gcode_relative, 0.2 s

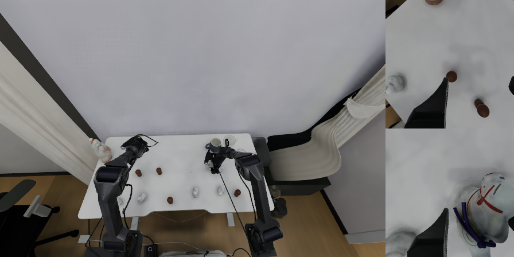R 415 -164 48, 4 17 -99, 95 -31 -1, 84. L 438 335 188, 20 34 -92, 77 -63 -7, 90. Camera -54 11 1057, 63 -3 -78, -5 -100 1

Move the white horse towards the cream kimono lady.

T1 G91 G1 X-0.1 Y0.3 Z-1.0 A-0.3 B0.0 C-0.1 S42.3
T2 G91 G1 X0.0 Y0.0 Z0.0 A0.0 B0.0 C0.0 S89.8
